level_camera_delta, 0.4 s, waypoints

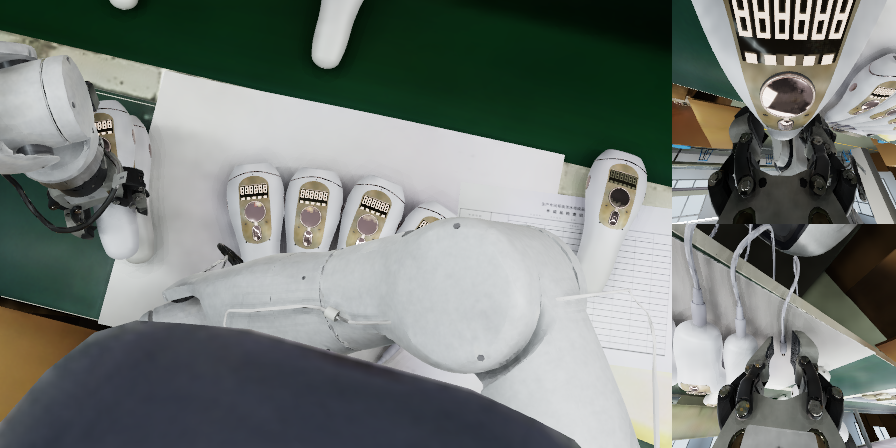R -140 959 39, -3 99 11, -94 0 -33, 23. L -261 870 157, 5 98 -19, 97 0 25, 54. Camera 974, 0 99 16, 100 0 0

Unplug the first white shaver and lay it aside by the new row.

R499500501501499500501 L436505506505503502486
